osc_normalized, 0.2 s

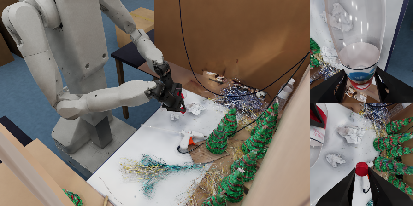R 619 91 124, 46 47 -76, 86 -3 50, 32. L 506 223 46, 42 9 -90, -90 10 -41, 60. Base. Camera 959 -627 930, -41 59 -70, 82 58 0

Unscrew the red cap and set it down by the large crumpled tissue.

[0.009, 0.034, -0.078, -0.104, 0.146, 0.030, 1.00, 0.015, -0.001, -0.012, -0.002, -0.015, 0.002, 0.57, 0.000, 0.000, 0.000]
